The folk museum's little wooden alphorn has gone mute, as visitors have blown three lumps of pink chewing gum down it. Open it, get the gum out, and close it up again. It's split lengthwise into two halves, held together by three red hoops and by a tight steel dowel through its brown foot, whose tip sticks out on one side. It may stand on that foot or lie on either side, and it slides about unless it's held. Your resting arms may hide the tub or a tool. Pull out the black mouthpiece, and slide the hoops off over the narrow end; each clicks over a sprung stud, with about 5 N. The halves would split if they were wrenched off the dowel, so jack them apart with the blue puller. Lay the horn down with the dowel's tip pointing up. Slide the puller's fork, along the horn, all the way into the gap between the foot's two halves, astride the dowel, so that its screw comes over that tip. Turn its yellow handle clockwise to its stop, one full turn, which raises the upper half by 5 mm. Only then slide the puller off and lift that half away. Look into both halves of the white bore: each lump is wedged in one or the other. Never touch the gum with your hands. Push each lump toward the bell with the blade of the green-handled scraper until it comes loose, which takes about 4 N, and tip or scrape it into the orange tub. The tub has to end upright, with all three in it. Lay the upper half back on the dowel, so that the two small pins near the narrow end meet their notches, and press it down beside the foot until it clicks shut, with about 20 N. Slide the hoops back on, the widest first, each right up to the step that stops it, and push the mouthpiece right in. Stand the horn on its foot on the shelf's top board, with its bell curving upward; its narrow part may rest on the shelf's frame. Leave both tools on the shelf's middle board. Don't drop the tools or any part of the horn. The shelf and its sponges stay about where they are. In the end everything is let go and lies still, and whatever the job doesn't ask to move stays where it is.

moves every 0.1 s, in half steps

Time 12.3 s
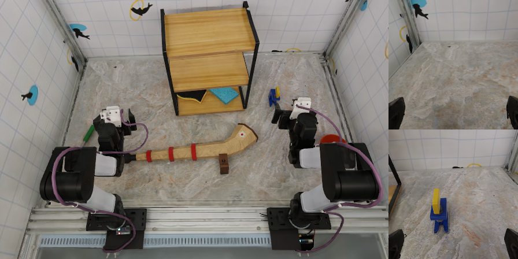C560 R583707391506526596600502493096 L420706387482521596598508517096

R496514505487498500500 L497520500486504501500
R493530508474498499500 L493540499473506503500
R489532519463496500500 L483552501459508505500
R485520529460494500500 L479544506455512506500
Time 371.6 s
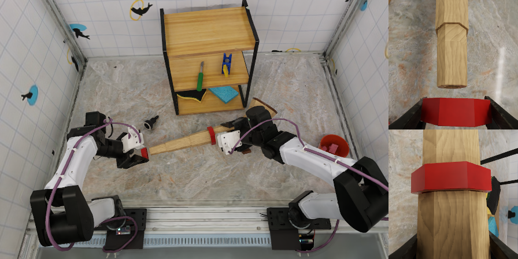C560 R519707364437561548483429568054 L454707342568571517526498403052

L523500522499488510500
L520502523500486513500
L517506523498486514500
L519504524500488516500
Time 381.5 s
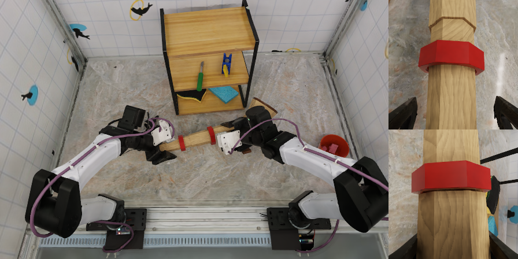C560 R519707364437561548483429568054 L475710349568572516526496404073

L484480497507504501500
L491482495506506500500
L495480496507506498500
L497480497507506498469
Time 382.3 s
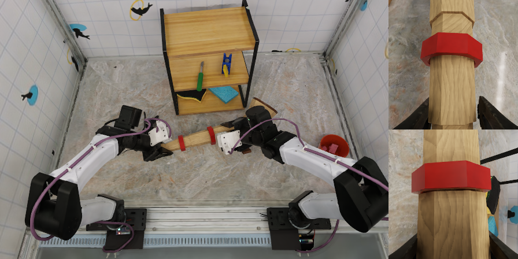C560 R519707364437561548483429568054 L473709348568572516525498403043

L502486501
L502490501
L500494503
L500498503
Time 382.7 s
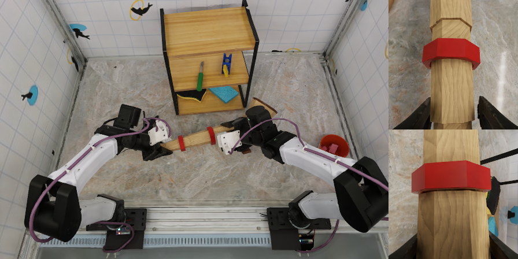C560 R519707364437561548482429568054 L473707348568572516524499403043

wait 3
L509500508
L515498513500496500500
L523498517
L526502519501496498500
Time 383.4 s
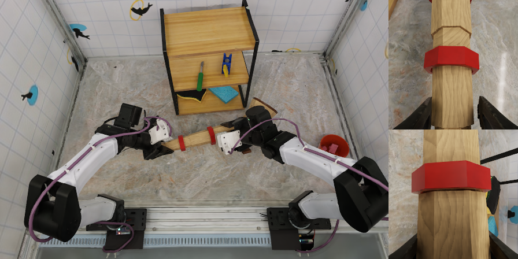C560 R519707364437561548482429568054 L475706349569571516523499403043

R497498497500500503490 L527504521
R494496498500498503490 L527504521503496500500
R491494495500496506490 L530500523504498498500
R487492494500494506490 L534498524505498497500
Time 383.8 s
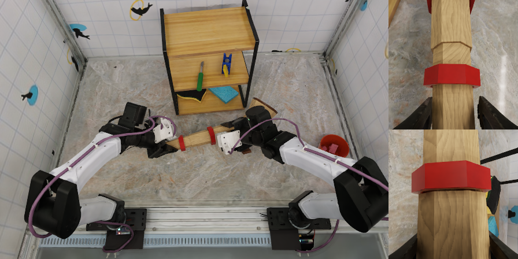C560 R519707364437561548483429568054 L479705350570570516522500402043

R484490491502492507490 L536498526507498495500
R479488490501490508490 L539498525507496495500
R478486489501488508490 L539498525507496495500
R475484486501486511490 L542496528508498494500
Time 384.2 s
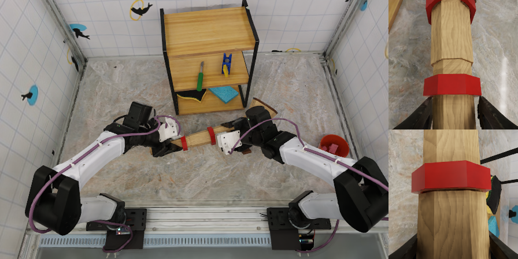C560 R519707364437562548483429569054 L483705351571568516521500402043

R471480485502484513490 L546492529509500492500
R466480484502484513490 L545492528509500492500
R466480484502484513490 L540494527508498494500
R465478483501482514490 L540492524508500494500
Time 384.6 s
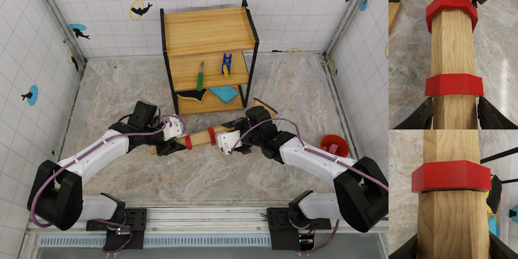C560 R520707364438562548482430569054 L486706352572568516522500402043

R463476482503482515490 L537490521509502492500
R460474482503480515490 L536486520511502491500
R457472482503480518490 L533484520512502492500
R457472482503480518490 L533484517512504492500
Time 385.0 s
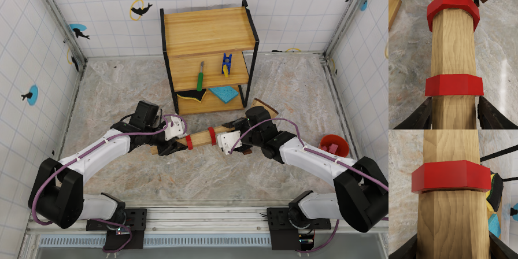C560 R520708364439563548483430569054 L486707352571569516523499403043

R465476486503482515490 L525490514510502495500
R472480489502486513490 L519494511507502498500
R472480489504486511490 L518492510505502497500
R478482492504488511490 L513494509504500498500
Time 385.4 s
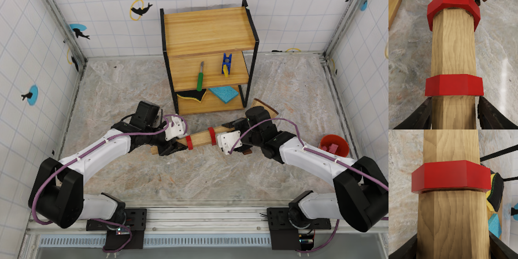C560 R520708364439563548482430569054 L486707352570569516523499403043

R481484494503492508490 L510496506503500500500
R487486497503494508490 L506500505500498503500
R489488498503494505490 L505500504
R493490499503496505490 L502502504499498504500
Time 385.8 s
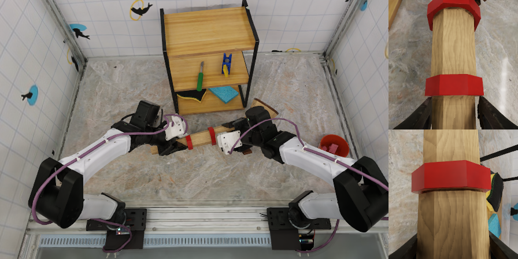C560 R520708364439563548483430569054 L486707352570570516523499403043

R496492502503498503490 L499504502
R496492502 L500504503
R497492500 L500506503
R497494500 L500506503
R497492500 L500506503
R497492500 L500506503
R497494500 L500506503
R497494500 L500506503
R497494500 L500504503
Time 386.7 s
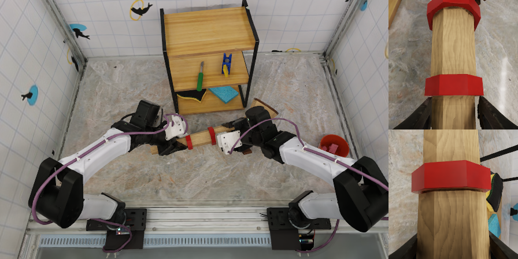C560 R520708364439563548483430569054 L486707352569571516523499403043

R497494500 L500504503
R497494500
R497494500
R497494500
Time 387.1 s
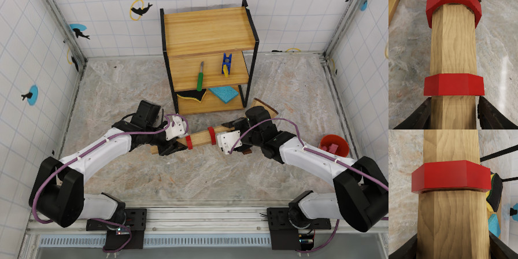C560 R520708364439563548483430569054 L486707352568571516524499403043

R497494500
R497496500
R498496499
R498496499
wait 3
L494496498499500502530
L490492494499500502530
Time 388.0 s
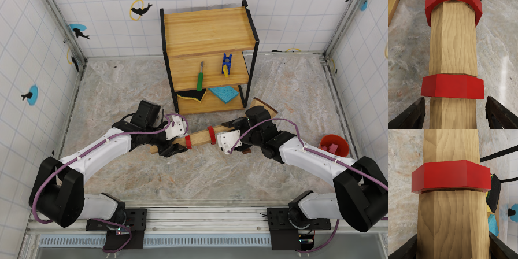C560 R519706364437561548483429568054 L486707353568571516524499403065

L472480484496500502515
R510508501 L454472471492502503500
R515514505498506493490 L433448480494494500500
R516514506498508493490 L419424493500486497500
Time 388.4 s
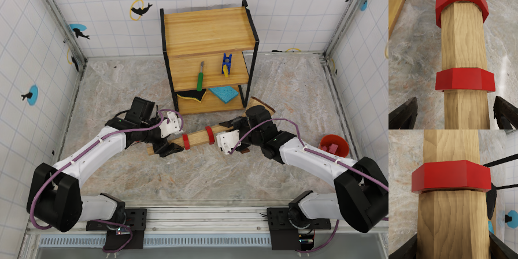C560 R517705364434559547483428567054 L481702354567572519528499404072

R516514506498508493490 L415432506502478494500
R515514505498506493490 L417450511501474496500
R513514503497506495490 L428472507497476497500
R511514499497504495490 L429490513497476497500
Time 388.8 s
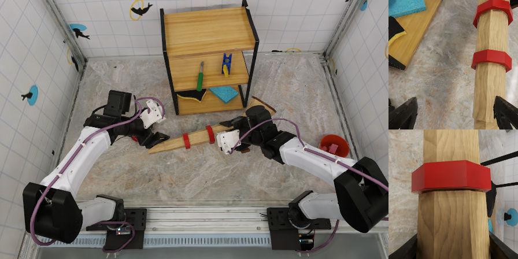C560 R518705364435559548483427567054 L468693359565569532543501410072

R508512497495502496490 L426498521500476497500
R505512497 L425504523503474497500
R504510495 L426518521504476498500
R503508497 L428534520504476498500
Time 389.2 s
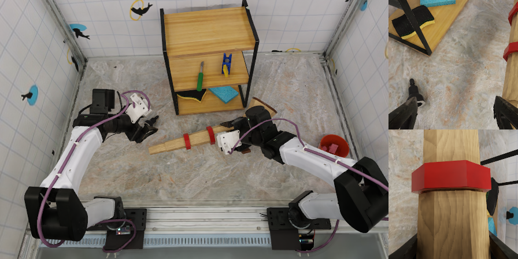C560 R519706364436561548483428568054 L457693366559568543558502418072

R501506498 L428546517504476501500
R501504498 L428558510503478503500
R501504498 L431566507503478503500
R501504498 L431572501503478503500
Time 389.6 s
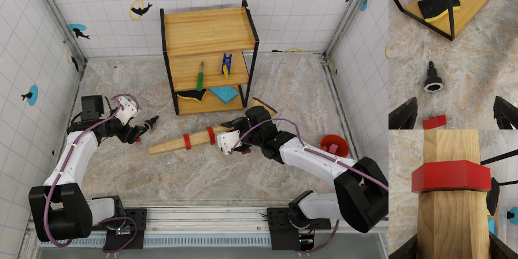C560 R519706364437561548483429568054 L446700369552568552569503427072

L434580494502478504500
L440576490499478504500
L447572488499482504500
L452562488498484506500
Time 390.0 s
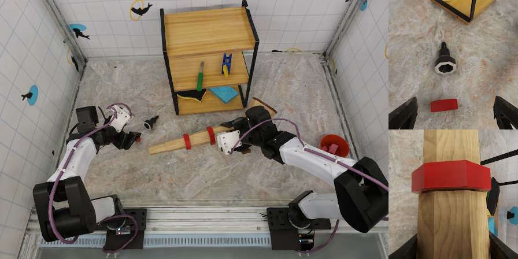C560 R519706364437561548483429568054 L437710369546568557576502435072

L459556483498486506500
L467550480496488505500
L471548478493490505500
L474544478493490505500
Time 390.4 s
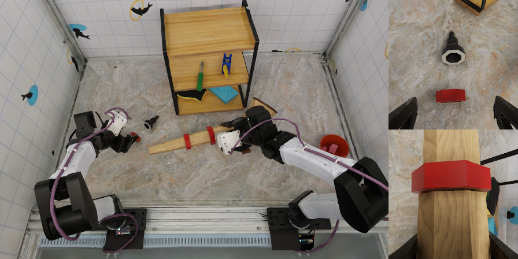C560 R519706364437561548483429568054 L434714368543568559579502439072

L477542478492492503500
L480544475492492503500
L480542475490492505500
L481544473490492505500
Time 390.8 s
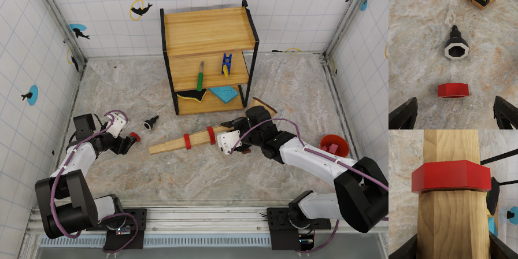C560 R519706364437561548483429568054 L432717368542569559581502441072

L481540476492492503500
L484536476492494503500
L485532477492496503500
L487528478492496503500
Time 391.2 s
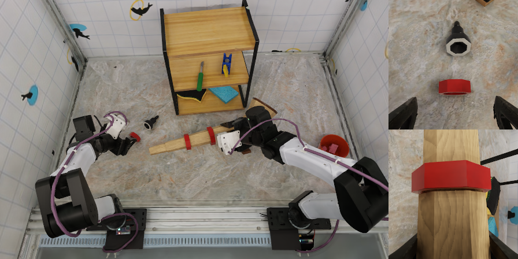C560 R519707364437561548483429568054 L432718367541569559582501442072

L488528477492496503500
L490526478493496505500
L493522481495498503500
L495512488
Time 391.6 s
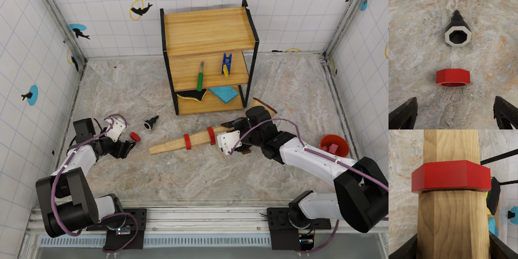C560 R519707364437561548483429568054 L430721365540571558582500443072

L497502495
hold
hold
hold
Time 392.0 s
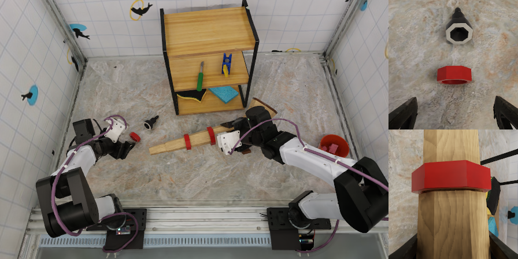C560 R519707364437561548483429568054 L430722365539572558582501443072

hold
hold
L502504513503498500500
L503512527507498501500
L509524542508496499500
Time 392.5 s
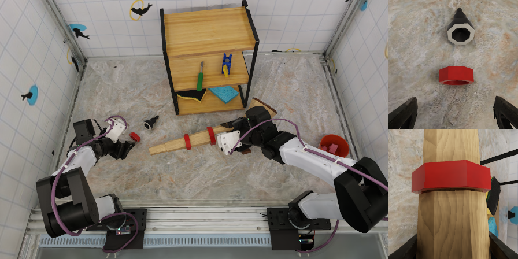C560 R519707364437561548483429568054 L430722366538571559583503444072

L514534551507496498500
L522540548505496497500
L525540545504498495500
L520530535
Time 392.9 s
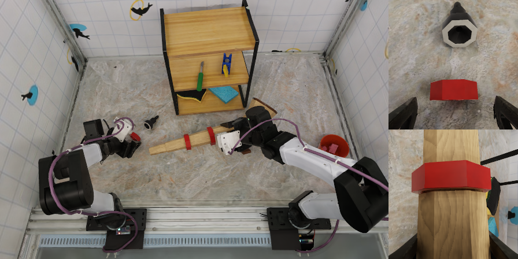C560 R519707364437561548483429568054 L434730370540571558582501442072

L515522531503498497500
L509510523503496497482
L506504518503496497482
L503500515501496498491
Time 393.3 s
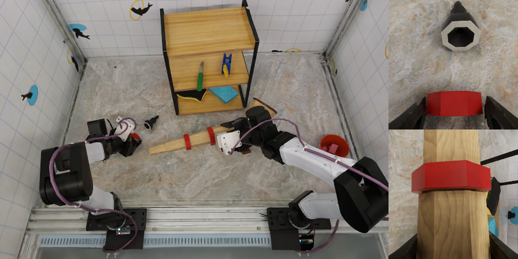C560 R519707364437561548483429568054 L435732372540571559582502443056

L504502511
L504502511
L505502510
L503502508500498497482
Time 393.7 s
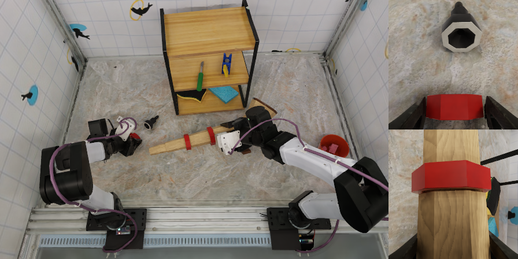C560 R519707364437561548483429568054 L435732372539571559582501443051

L501500508500498497482
L499498507501500498490
L500498506501500498494
L500498503500500500494
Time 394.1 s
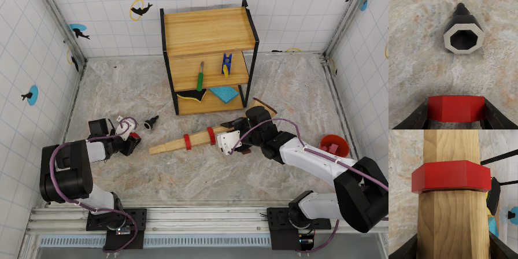C560 R519707364437561548483429568054 L435733373539570559583501444044

L500498503500500500494
L502488494496502499504
L505480488493502499500
L511466472489510501500
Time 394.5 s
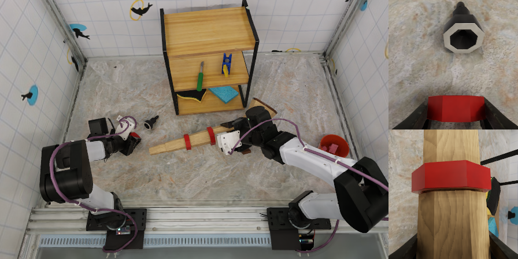C560 R519707364437561548483429568054 L435732372540572557583499444044

L515454461489520504500
L521450447489532509500
L527458431488544514500
L533464418485550514500
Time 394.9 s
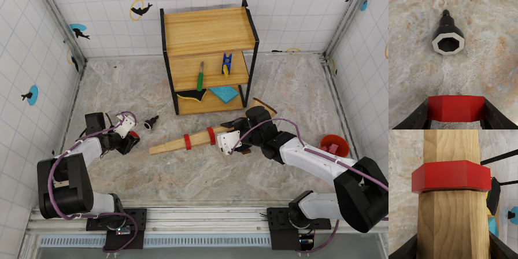C560 R519707364437561548483429568054 L436725368542576550576501435043

L534464411484554513500
L536458409484556510500
L535452407485556508500
L538448406485556508500
